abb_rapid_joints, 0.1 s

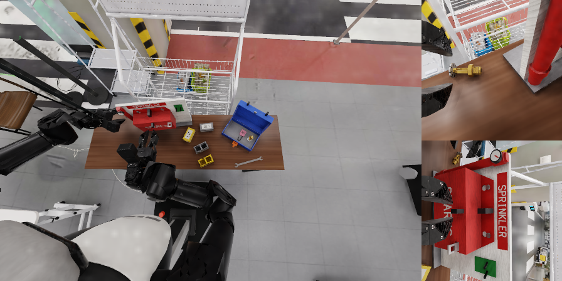R joints -17 -18 57 -128 -55 37 -76, 439 45 239, 90 12 -42, 13 -99 0, 23. L joints -67 55 -95 -82 -13 7 -35, 596 303 79, 48 -16 -86, -78 38 -50, 47. Camera 240 -253 854, 26 0 -97, 2 -100 0
T_ROB_R: MoveAbsJ [-17.1,-18.1,57.3,-127.8,-55.2,36.7,-75.8], vmax, fine, tool0;
T_ROB_R: g_MoveTo 22.9;
T_ROB_L: MoveAbsJ [-66.9,55.5,-94.5,-81.5,-12.9,7.0,-35.2], vmax, fine, tool0;
T_ROB_L: g_MoveTo 46.8;

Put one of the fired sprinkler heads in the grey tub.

T_ROB_R: g_MoveTo 23.8;
T_ROB_L: MoveAbsJ [-66.5,54.2,-94.6,-79.4,-12.7,6.3,-34.8], vmax, fine, tool0;
T_ROB_L: g_MoveTo 46.9;
